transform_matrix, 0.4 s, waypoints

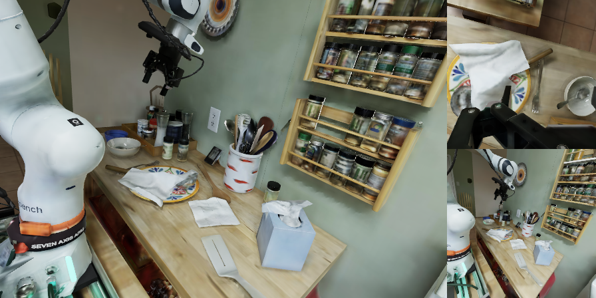R 327 208 361, -31 17 -94, -19 95 24, 88. Camera -81 -524 514, 69 63 -37, 71 -68 17
matrix: -0.932 -0.190 -0.307 0.327 -0.251 0.953 0.172 0.208 0.260 0.238 -0.936 0.361; gripper: 0.088

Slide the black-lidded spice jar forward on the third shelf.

matrix: -0.978 -0.180 -0.106 0.377 -0.196 0.967 0.162 0.129 0.073 0.180 -0.981 0.399
